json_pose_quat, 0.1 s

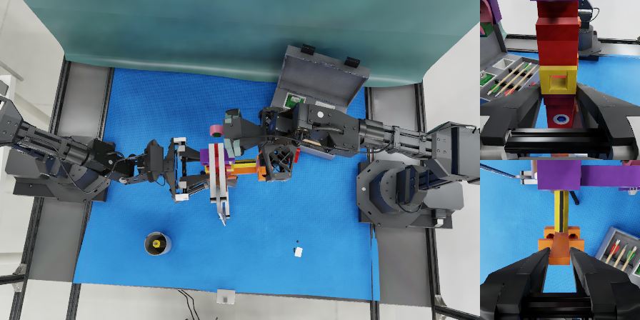R 10 -63 312, -6 25 -97, 99 16 -2, 20. L -7 53 227, 15 -98 -9, -99 -15 0, 30. Camera -195 -21 1047, 25 1 -97, 8 -100 1
{"right": {"position": [0.010, -0.063, 0.312], "rotation": [0.107, -0.643, -0.755, -0.075], "gripper": 0.020}, "left": {"position": [-0.007, 0.053, 0.227], "rotation": [0.437, 0.561, -0.483, 0.512], "gripper": 0.030}}

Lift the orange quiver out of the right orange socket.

{"right": {"position": [0.009, -0.061, 0.317], "rotation": [0.112, -0.644, -0.752, -0.083], "gripper": 0.000}, "left": {"gripper": 0.000}}
